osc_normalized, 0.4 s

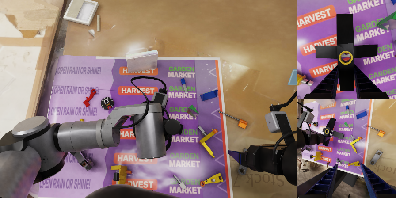R 292 -222 217, 25 43 -87, 31 -89 -35, 61. L 343 18 50, 28 -2 -96, -8 -100 0, 36. Camera 153 -4 862, 34 7 -94, 21 -98 0

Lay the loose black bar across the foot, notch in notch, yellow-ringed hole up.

[0.000, 0.000, 0.000, 0.000, 0.000, 0.000, -0.16, 0.001, -0.007, -0.016, 0.000, 0.000, 0.000, 1.00]
